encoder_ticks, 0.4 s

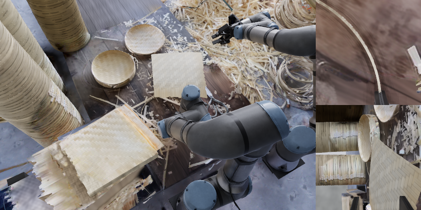R joints -105 -133 -81 -73 164 -18, 700 -303 168, 17 95 -26, -5 -26 -96, 49. L joints -96 -97 -138 -35 90 54, 364 77 17, 0 0 -100, -87 -50 0, 3. Camera -120 488 1216, 47 -25 -85, -47 -88 0
858,529,1127,1222,3917,1846,49,954,941,483,1649,3075,2658,3

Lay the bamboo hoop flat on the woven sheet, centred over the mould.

858,529,1127,1222,3917,1846,50,978,1030,445,1597,3075,2681,0
